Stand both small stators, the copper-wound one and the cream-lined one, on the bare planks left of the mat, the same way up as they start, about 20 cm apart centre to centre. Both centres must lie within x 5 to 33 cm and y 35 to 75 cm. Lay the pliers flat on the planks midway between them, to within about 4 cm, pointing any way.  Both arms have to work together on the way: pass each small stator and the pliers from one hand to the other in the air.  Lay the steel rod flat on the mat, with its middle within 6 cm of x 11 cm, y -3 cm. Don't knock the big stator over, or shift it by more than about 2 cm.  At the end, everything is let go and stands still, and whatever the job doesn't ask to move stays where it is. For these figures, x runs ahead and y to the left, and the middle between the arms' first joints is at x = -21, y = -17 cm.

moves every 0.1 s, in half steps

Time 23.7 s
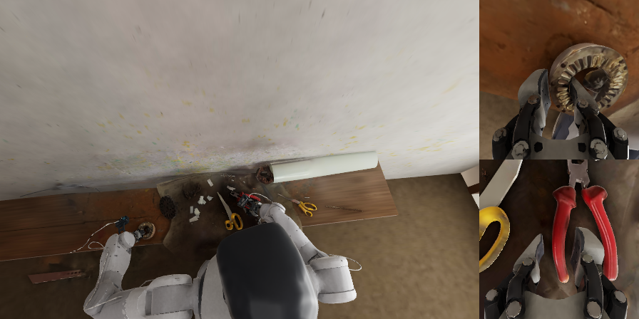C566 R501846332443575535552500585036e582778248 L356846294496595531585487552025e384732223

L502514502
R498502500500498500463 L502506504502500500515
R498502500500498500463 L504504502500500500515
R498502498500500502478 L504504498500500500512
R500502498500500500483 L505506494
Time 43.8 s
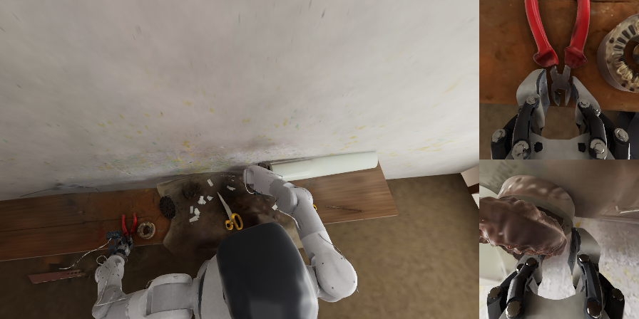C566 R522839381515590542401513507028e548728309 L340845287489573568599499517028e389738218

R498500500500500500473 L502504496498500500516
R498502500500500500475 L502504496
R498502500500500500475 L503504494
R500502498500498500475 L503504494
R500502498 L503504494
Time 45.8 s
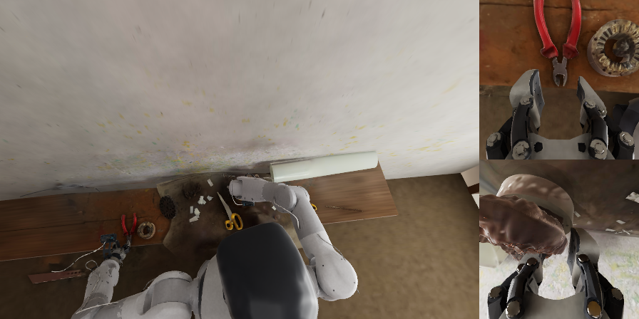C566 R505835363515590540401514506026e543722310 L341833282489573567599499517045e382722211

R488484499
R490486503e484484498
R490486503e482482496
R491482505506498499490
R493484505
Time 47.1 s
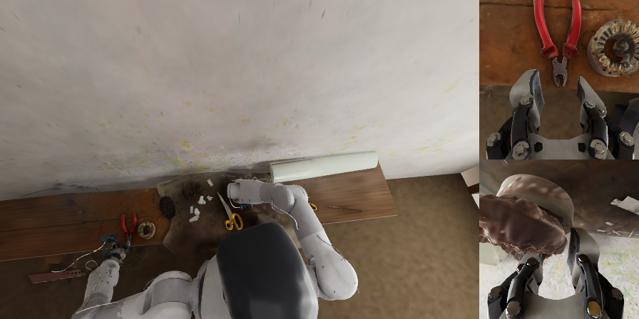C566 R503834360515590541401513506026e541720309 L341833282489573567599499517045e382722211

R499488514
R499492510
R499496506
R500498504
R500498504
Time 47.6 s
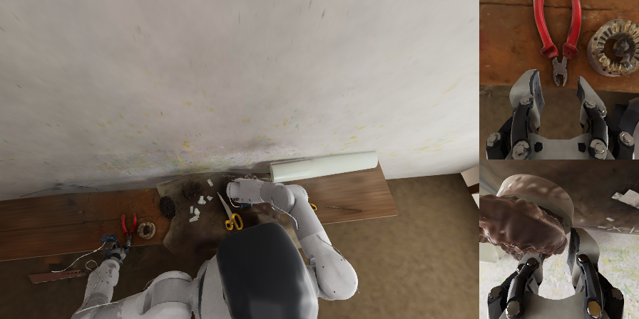C566 R502833361515590541401513506026e541719309 L341833282489573567599499517045e382722211

hold
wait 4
R498504500
R498508500
R500516498
R500524496
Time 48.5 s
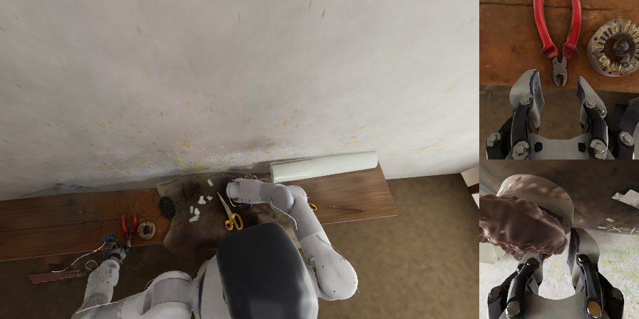C566 R502834362515590542401513506026e541721309 L341833282489573567599499517045e382722211

R502528496
R500528496
R500520498
R500514498
R500508500500500500517
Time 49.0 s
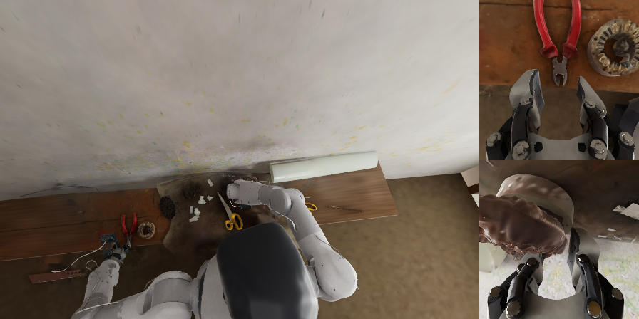C566 R502839362515589542401513507026e540725307 L341833282489573567599499517045e382722211

R500506498498500500517
R501506494498500500514
R501510488
R501512486
R502512484
R502512484
R500504482 L503496506
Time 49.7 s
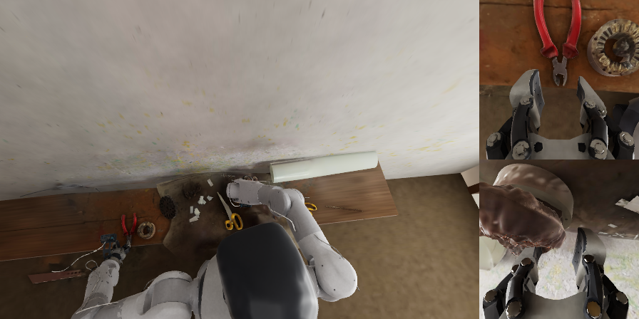C566 R502838363515589543401513507041e540724308 L342833282489573567599499517045e382721211

R498496478 L509494511498502500500
R495480471 L522486524498502498500
R495468467 L531478535498502498500
R493464467493504505510 L542474544496504496500
R495468469491510509510e511454511 L545472549494504495500
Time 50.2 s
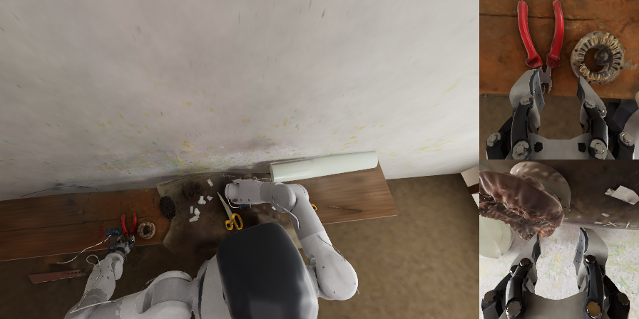C566 R501830360515589543401512508045e542718310 L348831287492576565599498515045e380717212

R500480476488518515514e515464510 L545472551496504496500
R506490484490522517509 L547472551496504496500
R509498487488526521513 L545472551496504496500
R504502484486528523509 L547468555498506496500
R505500486486530523512 L545468555496504496500
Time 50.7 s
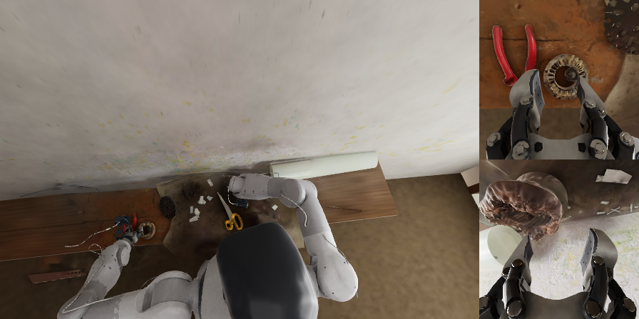C566 R502826358507595532405496531068e550712313 L361824299497580560599495512045e378711216

R503500486486530523508e529488507 L545470555496504496500
R503500488486528523513e527488507 L545468557498504496500
R507500491488526523509 L545468553498504496500
R509502489488530523513 L552470547498504496500
R505502486486530523509 L554472543498504496500
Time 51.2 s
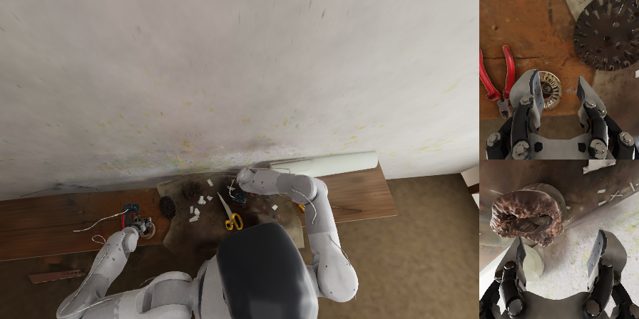C566 R503824358494597522419482556087e559710315 L373818310502583556599492509045e378711219

R501500486486528525513 L561478534496504496500
R503500486486528525509 L564482526496502496500
R504502484486528523513 L570484523496504496500
R501502486488530523509 L570484519496504496500
R502502484486530523513 L570484519499504494500
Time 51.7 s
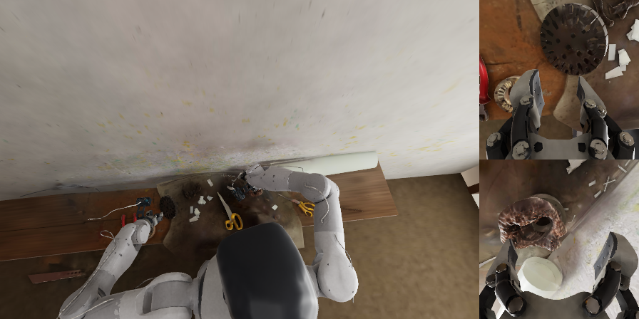C566 R504822358479596517442474577106e570711315 L389815315506585552599489507045e378714220

R504502484486528523509 L568484519496504496500e508530499
R503500486488528525512 L569484517496504496500e508532499
R502500484486528525508 L570476521499504494500
R502500484486528523510 L566476519496504496500
R501500486488530523506e550528487 L567476517496504496500
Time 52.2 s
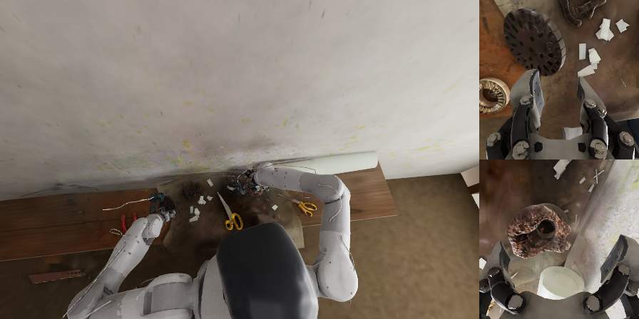C566 R505820358464592516469473591123e581714314 L406811318510587547599486505045e380720220

R501502486489528525500e554532485 L569474515496504496500
R500506484491528527500 L569474513496504496500
R500506484497528528500 L569474515499506494500
R502508484499528526500 L567474515499506494500
R504510482499528526500 L567474513496504496500
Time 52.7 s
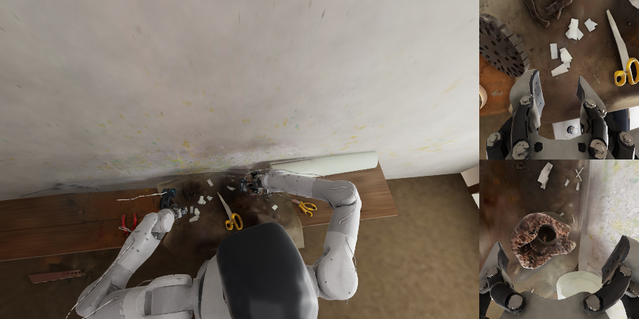C566 R507819358451583525497470595125e592720310 L421806320515589543598482502045e381726224

R502510484501528526500 L569474513496504496500
R502512482501528526500 L569474515496504496500
R502510482500524524500 L563476514496504496500
R502510482498514516500 L541482510
R499508486498516516500e520530480 L531484509
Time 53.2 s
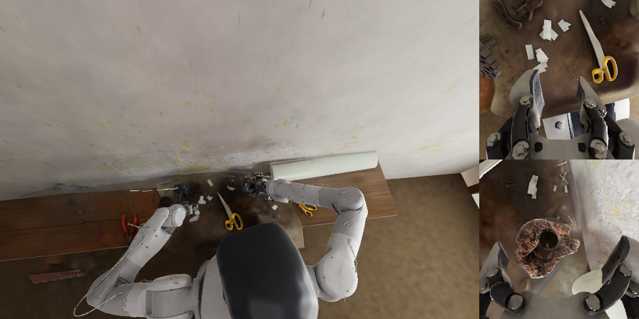C566 R508820358442572539524469592125e600726305 L436801322519590539598479500045e384733230

R499506488500518518500 L531488507498502498500e513524515
R502508484500516516500 L535486508e515524515
R499508486499510510500 L520490506
R499506488500516516500 L514492505500500500500
R503504492502524522500 L516494504498502500500
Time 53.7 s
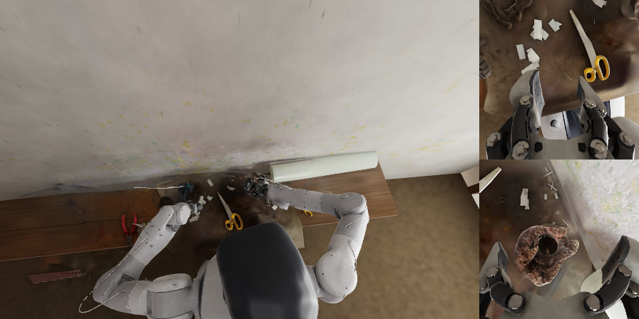C566 R508819359440562550541470586125e603731301 L442799322520590538598478500045e387737233

R504512484499516514500 L514492505
R502510484500516516500 L504496504
R503504490502524524500
R508514485499528526500
R505512486501528526500
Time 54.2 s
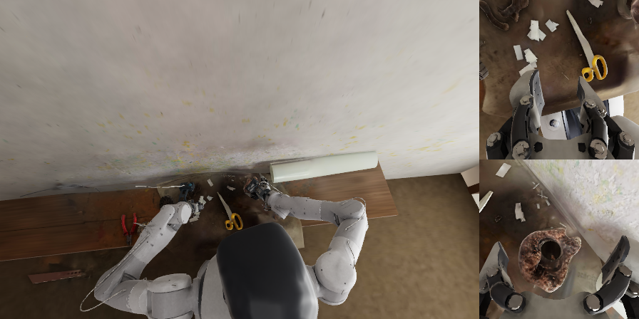C566 R509820358441547566565478573125e605740295 L444799323521590537598478499045e387737234

R505512486502528524500
R507512489502530524500
R503510486503528526500e492558459
R505512486503528526500e488558457
R507514489500528522500
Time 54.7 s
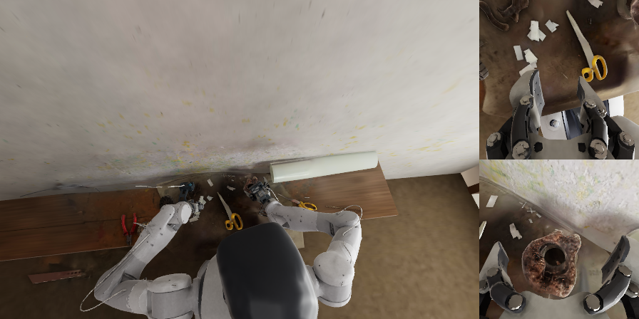C566 R511820358451531582584492553125e603752287 L444798323521590537598478499045e387737234

R505512488500524520500
R503508490500516516500
R505512490499512510500
R503506492500506504500
R499506492
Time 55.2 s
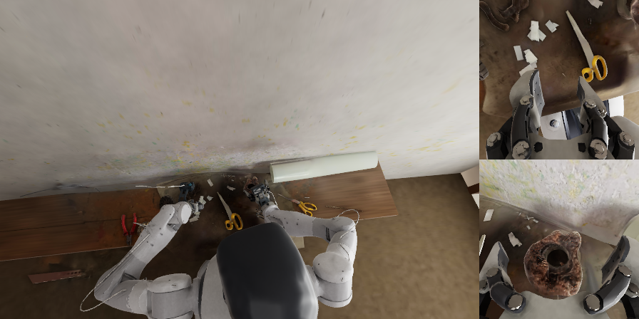C566 R512821358458526587590500544125e600758283 L444798323521590537598478499045e387737234

R501504492
R501504492
R499504492
R499504492
R501504492
R499504492
R499504492
R501504492
R499504492
R499504492
R501504492
R499510494
R496516496
R492528499498504500500
R492538501498506500500
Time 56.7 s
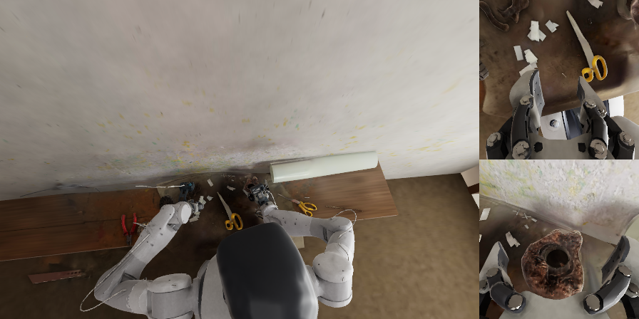C566 R512823359459526587590500543125e598759283 L444798323521590537598478499045e387737234

R492538501
R494538501498504500500
R496532504
R496530502
R498528502
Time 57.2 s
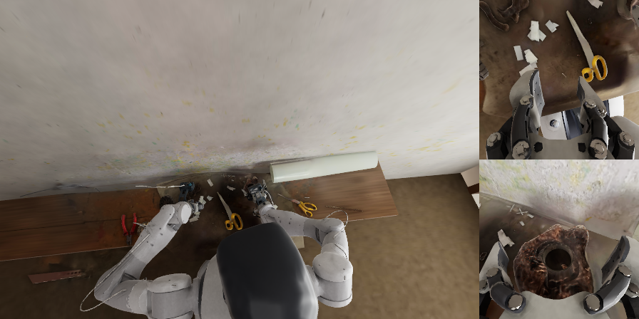C566 R510831362461526588591500541125e591763283 L444798323521590537598478499045e387737234

R496528502
R496528502
R496526502
R498520498
R498516496e489512487
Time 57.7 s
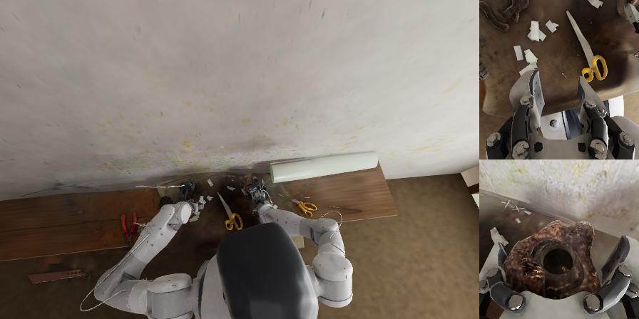C566 R509836364461526588591499541125e586765282 L444798323521590537598478499045e387737234

R501510494500500502460e495510487
R501508492498502502460
R501506492498502500460
R501506492498500500460
R501506492498500502460
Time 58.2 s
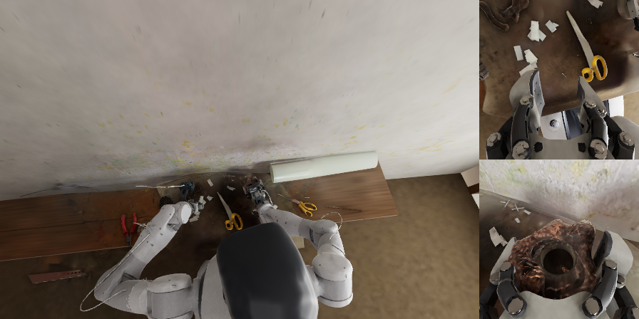C566 R509837364461526588591500541095e585766281 L444798323521590537598478499045e387737234

R499506492500500502460
R499498492
R501490490
R499472488
R497452488
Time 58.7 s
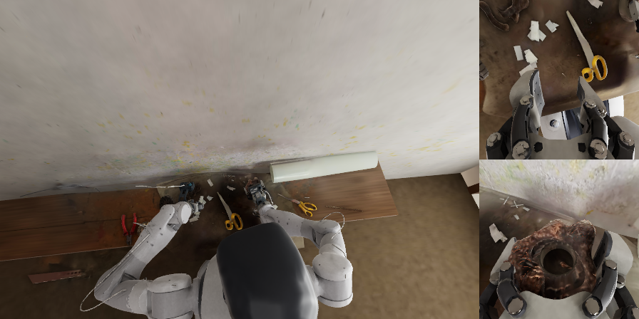C566 R510835362461528588591500540095e589765281 L444798323521590537598478499045e387737234

R491436491
R488430495
R488444495
R490458497
R492474499
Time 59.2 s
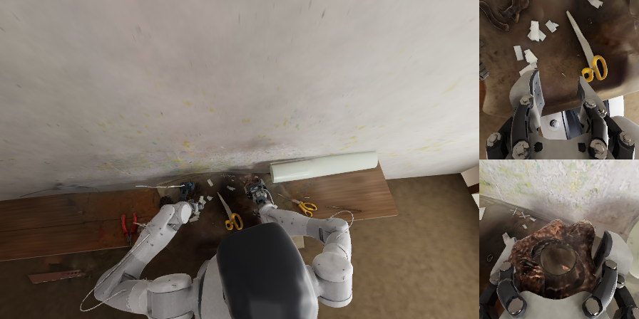C566 R510826361461528588591500541095e595762283 L444798323521590537598478499045e387737234

R492480499
R492484499
R492484499
R492484501
R492484501
R492484501
R494484501
R494484501
R494486499
R494486499
R496486502
R496488502
R496488502
R496488502
R496488502
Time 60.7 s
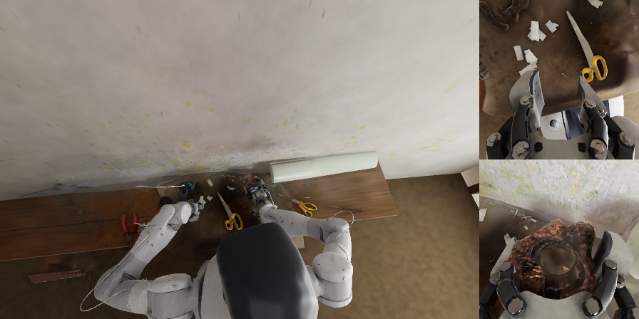C566 R509825361461527588591500541095e595761283 L444798323521590537598478499045e387737234

R496488502
R496490500
R498494500
hold
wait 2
R494494497500498500490 L502500500
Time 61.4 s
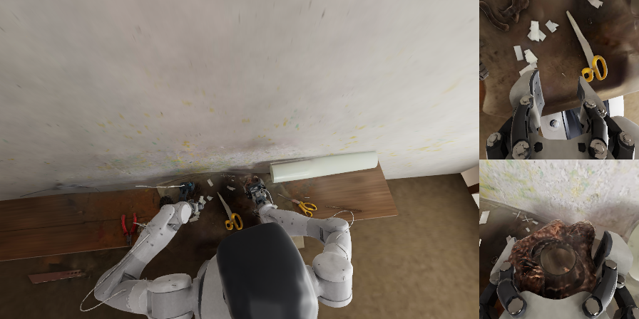C566 R509824361460526588591501541095e595761283 L444798323521590537598478499045e387737234

R489490493500496498490 L506500501
R474482483498490498490 L512500501
R462478476498486500490 L516502502
R451472469500482500490 L518502504
R447470467498480498490 L520500504
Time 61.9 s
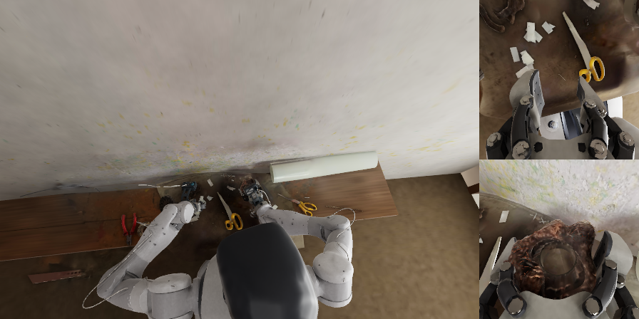C566 R501819356452527583586499551095e596759285 L447799324521590538598478499045e389739236

R445474462498478498490 L520502504
R443476464500480498490e497496506 L522502502
R443484462498480498490e492502503 L522502502
R440486460496480500490 L522502504
R438484460498480500490 L520502504
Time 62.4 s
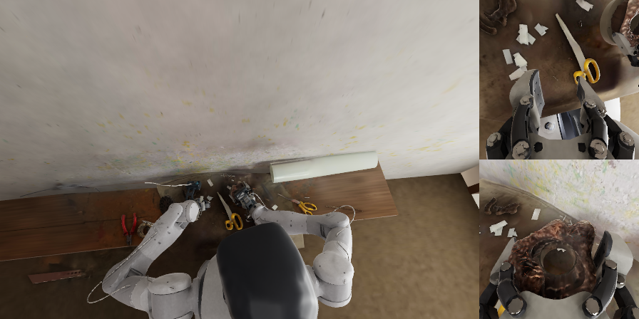C566 R487814347438529573576498565095e595757288 L452799325521590538598478499045e391742239

R438484460500480500490 L520502502
R438486458498478500490 L520502502
R438488458498478498490 L518502502
R441486462498480498490 L512502501
R449488467498484500490e481504504 L506500501
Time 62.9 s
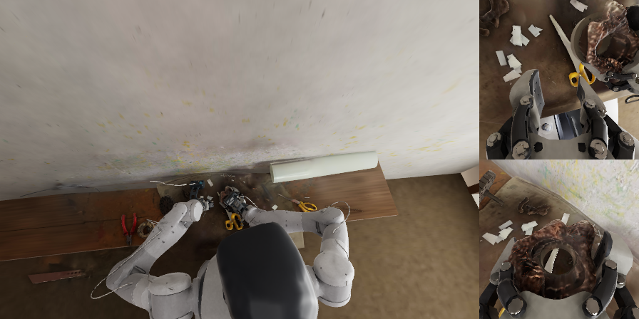C566 R473811338427531561563497578095e590756292 L456799326521590538598478499045e393744241

R460490474500488500490e486506499 L504500500e510512497
R468492479498490500490 Le510512497
R474494483498492500490
R477494486500494500490
R481498486498494500490
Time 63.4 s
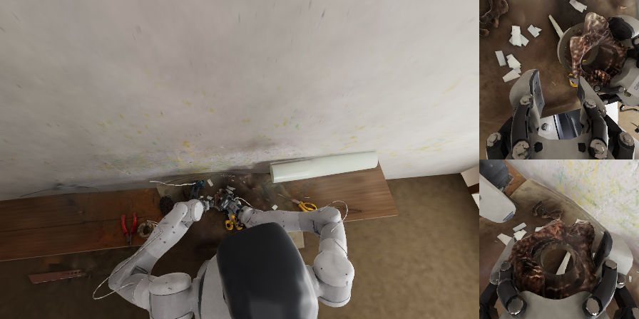C566 R466809334422531555557497582095e587756293 L456799326521590538598478499045e394745240

R483500486498494500490
R487500491
R487500491498496500490
R487500489498494498490
R487500491
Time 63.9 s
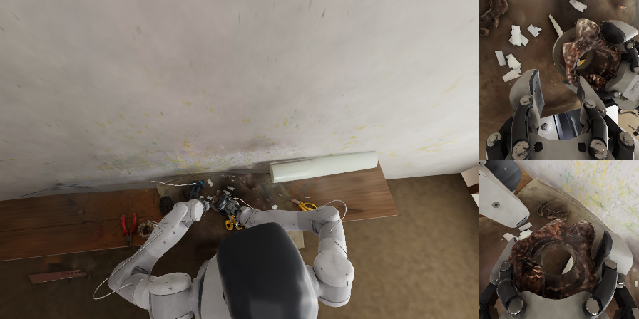C566 R463808332421532552554497584095e586756294 L456799326521590537598478499045e394745240

R491498493
R493500493
R496502496
R496502496
R496502496
R496502496
R498502496
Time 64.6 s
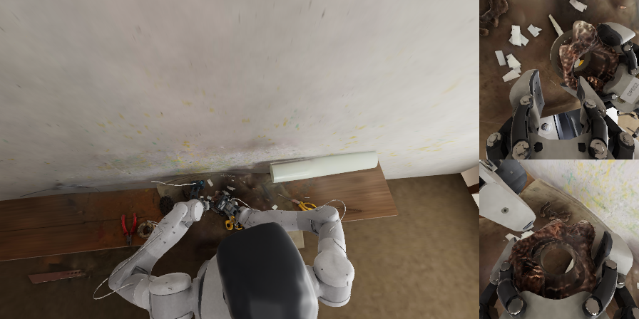C566 R462808331420532552554497584095e585756294 L456799326521590537598478499045e394745240

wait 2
L502504502
L504508504
L507516507502500498500
L509520511
L507526509
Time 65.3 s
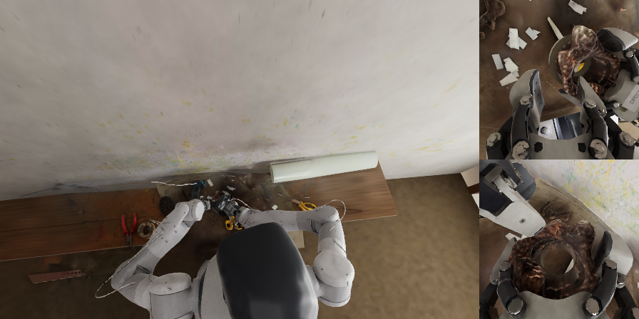C566 R462808331420532552554498584095e585756294 L457802327521590538597477499045e395747241

L507526511500500498500
L507522511
L505520509
L504514504
L503512506
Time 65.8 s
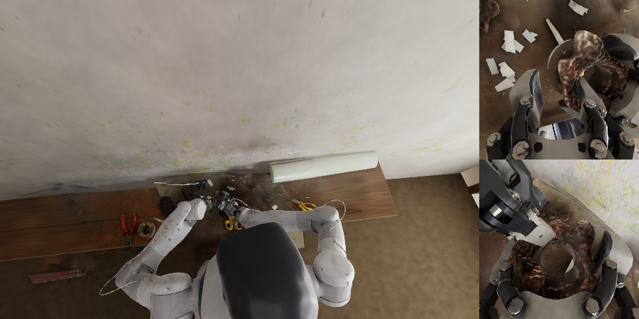C566 R462808331420532552554498584095e585756294 L458808329522590538597476499045e398749241

L503512506
L505512507
L503508506
L503506506
L501506506
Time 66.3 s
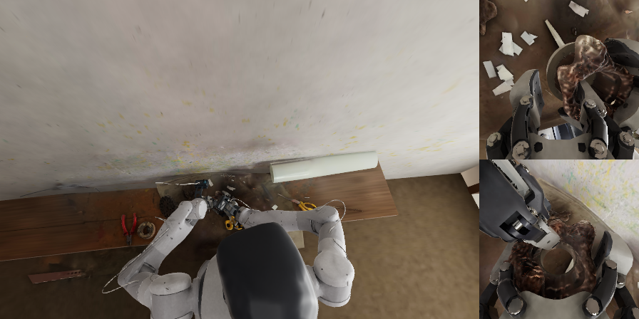C566 R462808331420532551554498584095e585756294 L459810330522590538597476499045e399750242

L502504504502500500460
L502500502502500500460
L500500500500500500470
L498500500500500500473
L498500500500500500473
L498500500500500500473
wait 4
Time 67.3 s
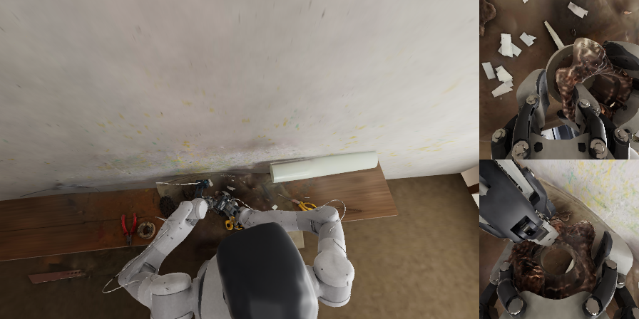C566 R462808331420532551554498584095e585756294 L459810331523589539597476499028e400750242

R502500502500500500531
R502500502500500500531
R504504502500500500526 L502498500500500500476
R506518497498500496508 L507488509504500498476
R508522497496500496500 L507488509504502498476
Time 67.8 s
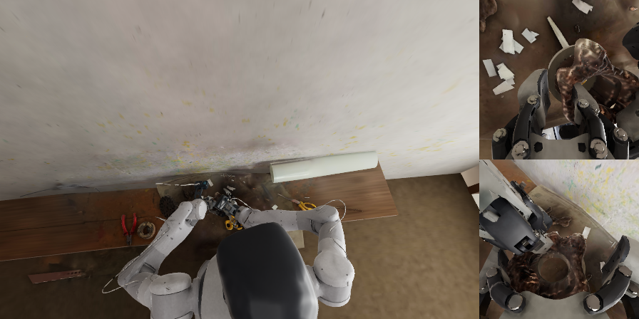C566 R461805332419529551553498585125e585756294 L458812330522590537597477499026e399750242

R508522497496500496500 L507488509
R508522497497502494500 L505490507
R517518494497502494500 L505490507
R521514488 L505490507
R538508480 L501486508
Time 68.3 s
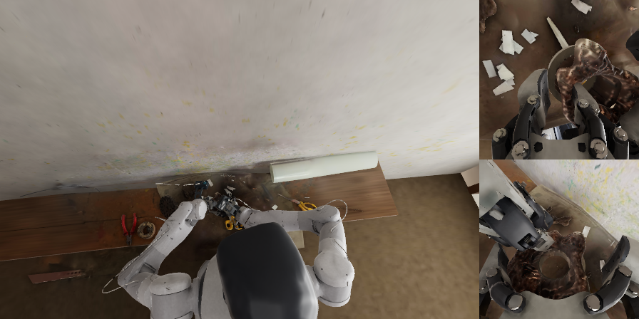C566 R463804330419529552553498584125e588755294 L458812330522590538597477499026e399750242

R549504473 L497484510
R557504469497498494500 L479480512
R565504470497498492500 L466476515
R572516479495498489492 L448470513502496500490
R574524485493498487492 L441470508502494500490
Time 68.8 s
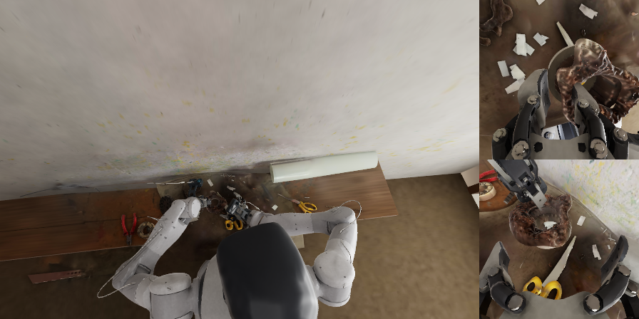C566 R477801325420532550552497585121e601750291 L450808331522590538597477500026e395747240

R577530494492498483490 L436474496502490500490
R577532497492496483494e557476473 L437478484500486500490
R578532500494496483492e555476469 L438482476500482500490
R580534500492498483495 L438484476502480502490
R579532498492498483493 L438486476502482502490
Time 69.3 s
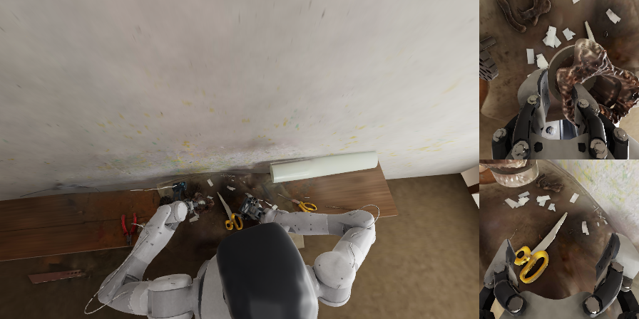C566 R494804325422543545548495588108e614742286 L434804326515590540596478514026e389740230

R580532500494498481495 L438488476500482500490
R581532498492498481493 L434492481500480500490e492486457
R581530498492498483495 L429494487502480502490e496490461
R580532500492498483493 L429496489502480502490
R583534498492498483495 L429498491500482502490
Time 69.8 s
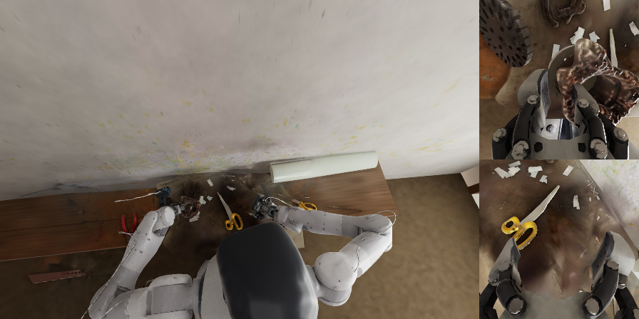C566 R510808326425552541544494589099e623734281 L419804321509590542593478528026e387736221

R583530498494498483492e534478461 L424502493500480502490
R583530498494498483494e532480459 L422502494502480502490
R582530500492498483493 L424500493500480502490
R584532500492498483495 L425500491500480502490
R586530502494500483493 L422500492500480502490
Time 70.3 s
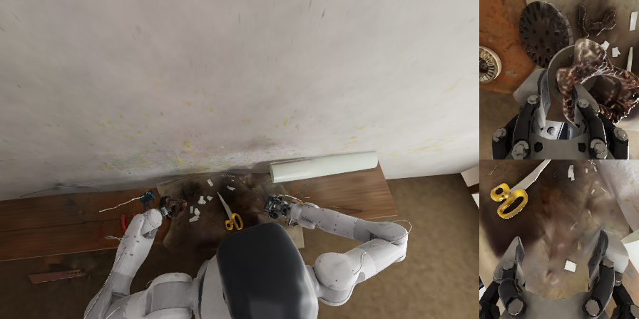C566 R529812326430563535539492592086e630728272 L399805318500591542587479545026e386733216

R586530500494500483495 L422500492500480502490
R585530498492498481493 L424500495502480502490e508506485
R586532500492498481495 L424498493502480502490e507508487
R586530500494500483492 L425500491500480500490
R588530501494500483494 L424500493500480500490
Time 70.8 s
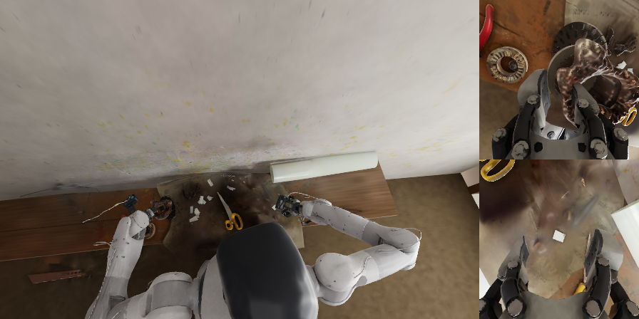C566 R546815327437571530535491593075e634723266 L381806315492591540578480560026e387733213

R587528496492498483493 L425502489500480502490
R587528498492500483495 L427504487500480502490
R588528501494500483493 L430506481502480500490
R588526501494500483495 L430508477502478500490
R587526498492500483493 L430512471500478502490
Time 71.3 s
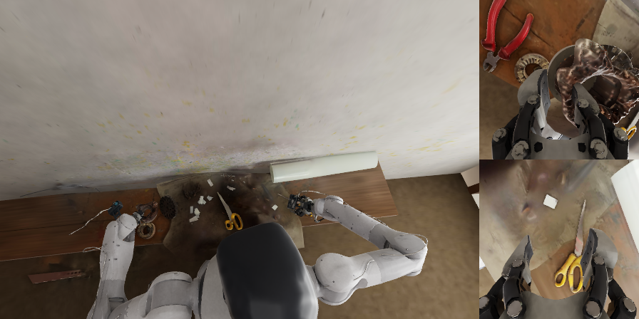C566 R564819327444579524530492595065e636719262 L364809310485591538567481572026e388734211

R587526498492498483495 L432512471500480502490
R589526499494498483492 L432512471500480502490
R588524501494500483494 L432510471500480502490e510514497
R587524498494500483493 L432510471500480502490e510516499
R587522498494500483495 L432510473502480500490
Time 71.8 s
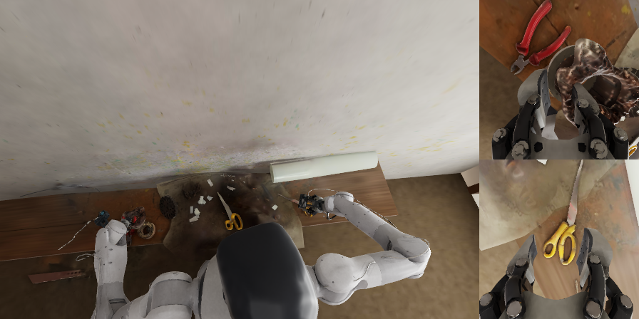C566 R582823327453586519525492596054e637718260 L348814302478592533554483583026e390736210

R589522497494500483493 L430508475502480502490
R589522497494500483495 L430508473502478502490
R587522496492500483493 L432508475502480502490
R587522496494500483495 L432508475502480502490
R585522498493500485492 L430508473502480502490
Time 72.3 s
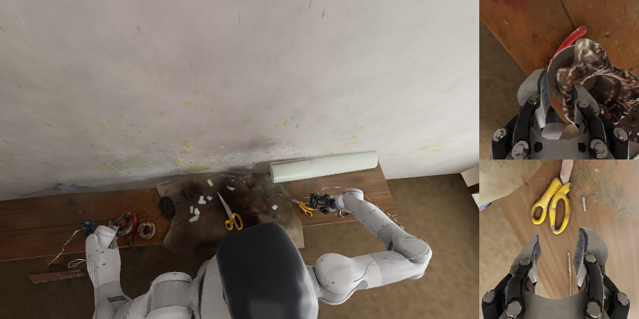C566 R598826328462591515522493597044e637718260 L334817294472591529540484590026e390738211

R585522494491498485494 L432508473500480502490
R585522496494498483493 L432508473500478502490
R585520496494500483495 L432508475502480502490
R583520494493500485494 L432510475502482502490
R585522494493498485500 L436514474500482502490
